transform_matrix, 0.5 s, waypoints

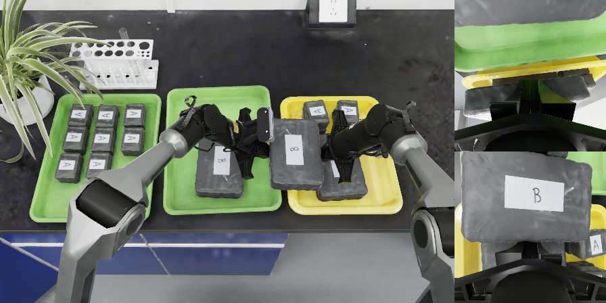R 404 -208 95, 19 31 -93, 98 2 21, 0. L 409 -67 99, 12 -62 -77, 99 3 13, 0. Camera -25 6 896, 48 1 -88, 2 -100 -1
right matrix: -0.083 0.978 0.192 0.404 0.949 0.019 0.314 -0.208 0.303 0.209 -0.930 0.095; gripper: 0.000
left matrix: 0.063 0.991 0.121 0.409 0.782 0.026 -0.623 -0.067 -0.620 0.134 -0.773 0.099; gripper: 0.000

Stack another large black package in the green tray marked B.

right matrix: -0.094 0.970 0.223 0.413 0.946 0.018 0.323 -0.123 0.309 0.241 -0.920 0.099
left matrix: 0.048 0.993 0.109 0.409 0.811 0.024 -0.584 0.006 -0.583 0.117 -0.804 0.097
